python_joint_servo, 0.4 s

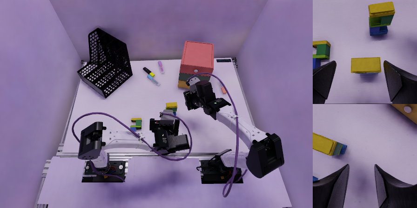R joints 25 72 52 -22 0 0, 314 -155 148, 68 32 -66, 43 -90 0, 43. L joints -84 96 73 -53 -65 -72, 174 -6 157, 91 0 -41, -3 -100 -6, 82. Camera -185 8 952, 52 2 -86, 0 -100 -2
right.servo_j([0.438, 1.249, 0.909, -0.379, -0.001, 0.002])
right.gripper.move(0.043)
left.servo_j([-1.472, 1.678, 1.269, -0.925, -1.140, -1.250])
left.gripper.move(0.082)

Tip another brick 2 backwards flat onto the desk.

left.servo_j([-1.507, 1.713, 1.203, -0.792, -1.311, -1.286])
